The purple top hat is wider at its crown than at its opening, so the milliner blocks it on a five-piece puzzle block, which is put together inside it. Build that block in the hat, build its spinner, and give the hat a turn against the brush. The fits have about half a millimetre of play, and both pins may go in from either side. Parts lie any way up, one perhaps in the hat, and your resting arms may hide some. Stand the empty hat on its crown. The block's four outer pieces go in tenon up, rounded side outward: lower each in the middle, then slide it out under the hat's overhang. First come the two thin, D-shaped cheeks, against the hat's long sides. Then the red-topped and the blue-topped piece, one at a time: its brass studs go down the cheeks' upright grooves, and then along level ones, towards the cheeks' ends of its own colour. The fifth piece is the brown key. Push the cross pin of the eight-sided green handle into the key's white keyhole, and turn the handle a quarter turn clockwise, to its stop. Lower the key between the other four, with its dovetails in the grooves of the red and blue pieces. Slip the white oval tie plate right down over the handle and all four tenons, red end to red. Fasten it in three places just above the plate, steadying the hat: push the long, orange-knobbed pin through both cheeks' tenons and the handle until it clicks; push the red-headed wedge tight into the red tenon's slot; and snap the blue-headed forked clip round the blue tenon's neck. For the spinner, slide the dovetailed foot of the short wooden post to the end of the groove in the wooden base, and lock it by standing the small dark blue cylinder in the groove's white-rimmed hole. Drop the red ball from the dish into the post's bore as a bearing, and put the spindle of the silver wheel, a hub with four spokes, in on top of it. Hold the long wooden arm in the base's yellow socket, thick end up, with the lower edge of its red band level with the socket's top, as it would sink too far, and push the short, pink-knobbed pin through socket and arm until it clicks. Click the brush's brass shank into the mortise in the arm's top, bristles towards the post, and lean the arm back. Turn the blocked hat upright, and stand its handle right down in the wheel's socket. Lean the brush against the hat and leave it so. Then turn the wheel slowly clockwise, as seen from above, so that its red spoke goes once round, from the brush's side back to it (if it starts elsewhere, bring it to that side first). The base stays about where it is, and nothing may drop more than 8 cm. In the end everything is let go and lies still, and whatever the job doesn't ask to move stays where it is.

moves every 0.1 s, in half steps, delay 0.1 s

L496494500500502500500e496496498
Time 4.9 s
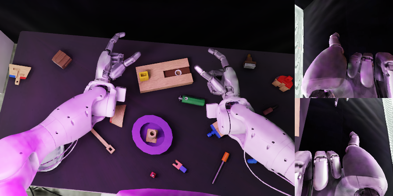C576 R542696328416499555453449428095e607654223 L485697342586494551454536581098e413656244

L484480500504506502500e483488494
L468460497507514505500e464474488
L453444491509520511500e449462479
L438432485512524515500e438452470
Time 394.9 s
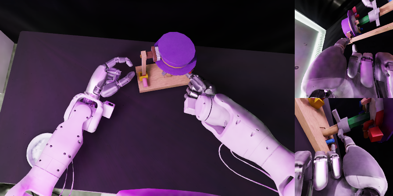C576 R530719329427518566468406490035e596661229 L484692321597490523478515596021e414681214

R495500489e504492502
R495498490
R495500490
R493500491
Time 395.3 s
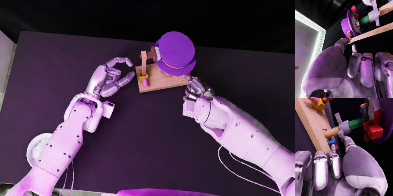C576 R529719326427518566468406490035e597660228 L484692321597490523478515596021e414681214

R493500491
R491500493
R491500493
R489500493
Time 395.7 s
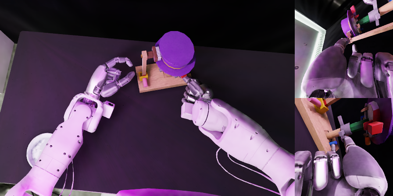C576 R528719325427518566468406490035e597661228 L484692321597490523478515596021e414681214

R489500493
R489500493
R489500495
R495498494
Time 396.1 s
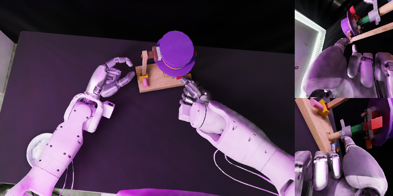C576 R526719323427518566468406490035e597661228 L484692321597490523478515596021e414681214

R503498494
R510500495e508488501
R508500495e506488503
R506498495
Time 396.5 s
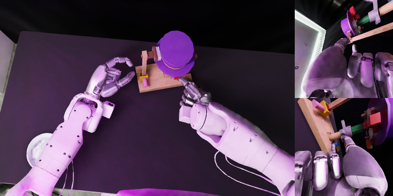C576 R526719322427518566468406491035e598660227 L484692321597490523478515596021e414681214

R504500496
R504500496
R504500496
R506500495
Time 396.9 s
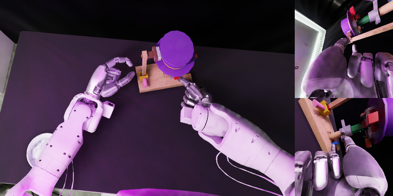C576 R527719321427518566468406490035e599660227 L484692321597490523478515596021e414681214

R506500495
R504500496
R504500496
R506500495
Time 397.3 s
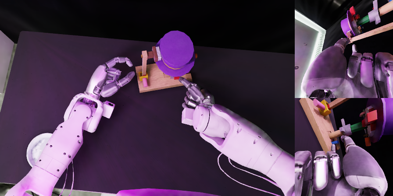C576 R528718320427518566468406490035e600659226 L484692321597490523478515596021e414681214

R505500493
R504500496e504488504
Re503488506
hold
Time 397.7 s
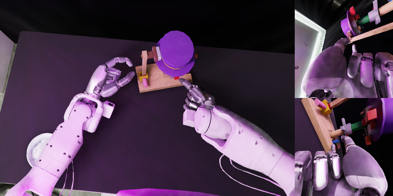C576 R529719319427518566468406491035e601658226 L484692321597490523478515596021e414681214

hold
hold
R509500507
R518500516
R520500520
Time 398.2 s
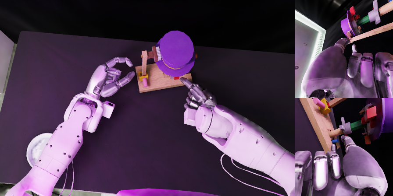C576 R531719320427518566468406490035e601657226 L484692321597490523478515596021e414681214

R520500520
R518500520
R511498513
R506498515
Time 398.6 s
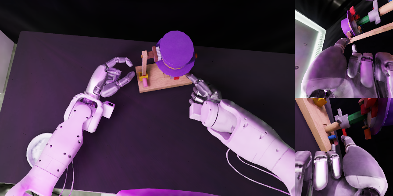C576 R535719324427518566468406490035e601656227 L484692321597490523478515596021e414681214

R505500524
R503500528
R503500528
R503498528
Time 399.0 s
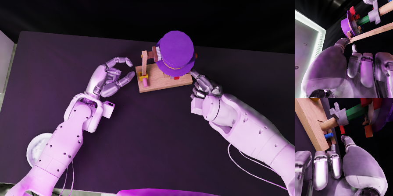C576 R536719329428518566468406491035e599656230 L484692321597490523478515596021e414681214

R502498520
R496498519
R490500523
R487500526
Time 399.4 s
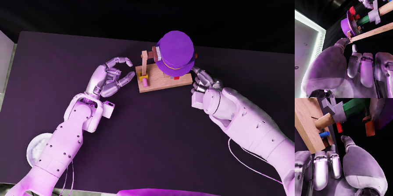C576 R537719334428518567468406491035e596656232 L484692321597490523478515596021e414681214

R487500526
R487498526
R490498519
R486498500
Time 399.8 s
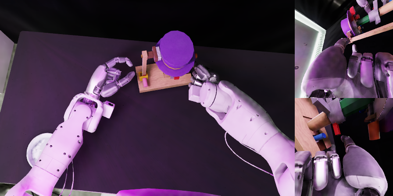C576 R534719340427518566468406491035e591656235 L484692321597490523478515596021e414681214

R480500486
R480500484
R480500486
R491500487
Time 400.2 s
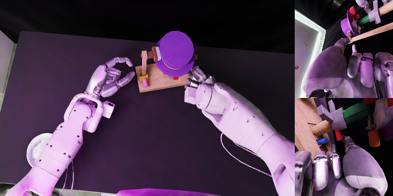C576 R531718337427518566468406490035e591656235 L484692321597490523478515596021e414681214

R503500490
R507500491
R505500489
R505500489
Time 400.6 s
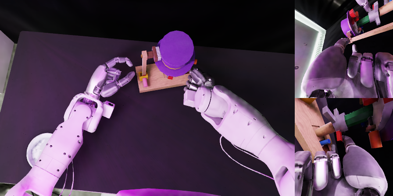C576 R530718335427518566468406490035e592657234 L484692321597490523478515596021e414681214

R505500489
R503500490
R503502490
R501502490
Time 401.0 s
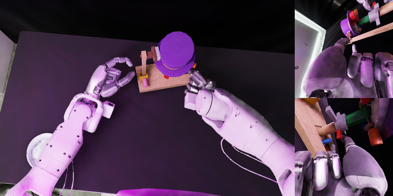C576 R531718332427518566468406490035e595657233 L484692321597490523478515596021e414681214

R501500490
R501500490
R501500490
R499500490
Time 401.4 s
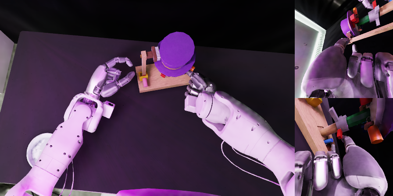C576 R531718330427518566468406490035e596657232 L484692321597490523478515596021e414681214

R497500490
R497500490
R497500490
R497500490e504490504
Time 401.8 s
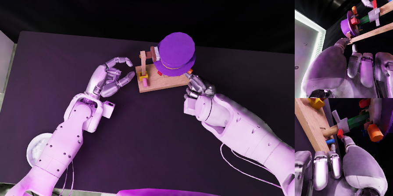C576 R530718328427518566468406490035e597657231 L484692321597490523478515596021e414681214

R497502490e502490504
R495500492
R495500490
R493500491
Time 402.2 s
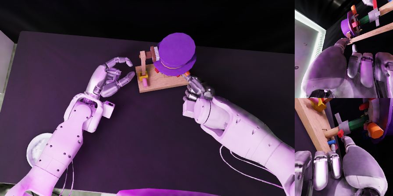C576 R529718326427518566468406490035e597656231 L484692321597490523478515596021e414681214

R493500493
R493500493
R491500493
R491500493
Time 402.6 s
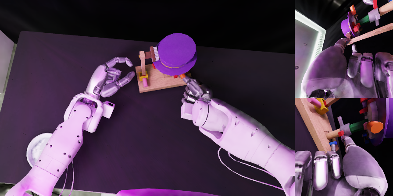C576 R528718324427518566468406490035e598656230 L484692321597490523478515596021e414681214

R491500493
R489500495
R489500495
R497500494
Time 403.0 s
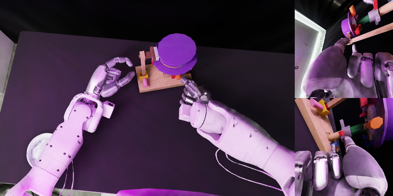C576 R526718323427518566468406490035e598656230 L484692321597490523478515596021e414681214

R505500493e504488504
R508500495e506486503
R506498495
R506500495
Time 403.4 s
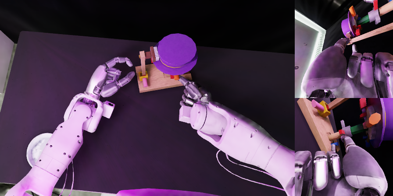C576 R526718322427518566468406490035e598655231 L484692321597490523478515596021e414681214

R508502495
R506502495
R504500496
R504500496
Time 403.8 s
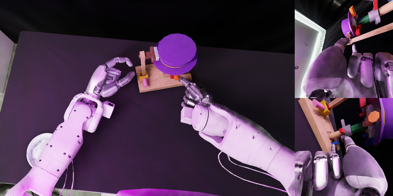C576 R527718321427518566468406490035e599655230 L484692321597490523478515596021e414681214

R506500495
R506500495e504488504
R508502495e505486506
R506500497
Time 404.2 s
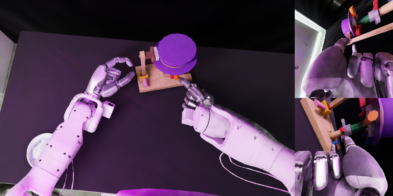C576 R528719320427518566468406490035e600654230 L484692321597490523478515596021e414681214

R506500495
R506498495
R504500498
hold
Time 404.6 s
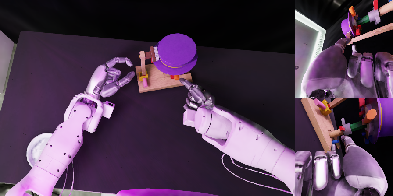C576 R530718319427518566468406490035e601653229 L484692321597490523478515596021e414681214

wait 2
R509500509
R516500518
R518500520
R518500518
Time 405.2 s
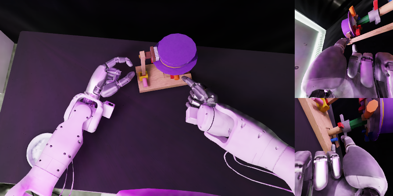C576 R532719322427518566468406491035e601652230 L484692321597490523478515596021e414681214

R518500520
R512498515
R506498517
R505500524
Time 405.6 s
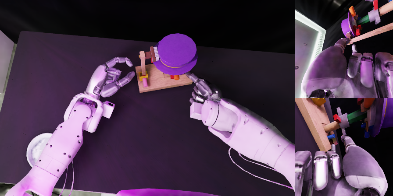C576 R536719326428518566468406491035e600651231 L484692321597490523478515596021e414681214

R503500526
R503500526
R503498528
R502498520
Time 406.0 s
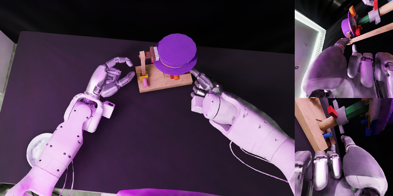C576 R537719331428518566468406491035e598651233 L484692321597490523478515596021e414681214

R496500519
R490500523
R487498526
R487498528
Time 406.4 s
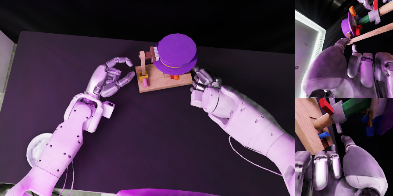C576 R536719336428518567468406491035e594651235 L484692321597490523478515596021e414681214

R489500527
R490500517
R486500500
R481500488
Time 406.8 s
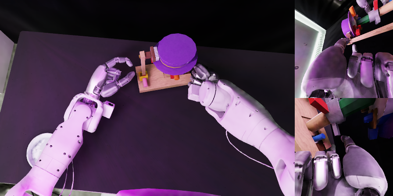C576 R534719340427518566468406490035e590652238 L484692321597490523478515596021e414681214

R480500484
R482500484
R493500487
R503500490
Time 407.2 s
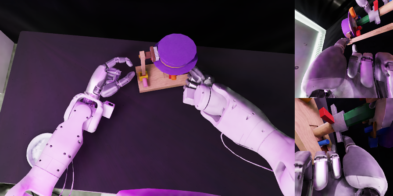C576 R530719337427518566468406490035e591652237 L484692321597490523478515596021e414681214

R507500491
R505500489
R505500489
R505500489
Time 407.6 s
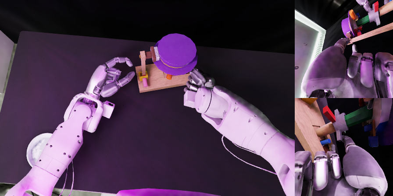C576 R530718334427518566468406490035e593652236 L484692321597490523478515596021e414681214

R503500490
R503502490
R503502490
R501500490
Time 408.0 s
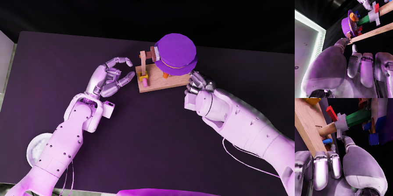C576 R531718332427518566468406490035e594652235 L484692321597490523478515596021e414681214

R501500490
R501500490
R499500490
R499500490
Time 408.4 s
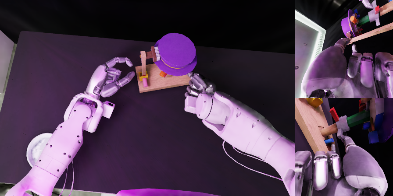C576 R531718330427518566468406490035e596652234 L484692321597490523478515596021e414681214

R499500490
R497500490
R497500490
R497502490
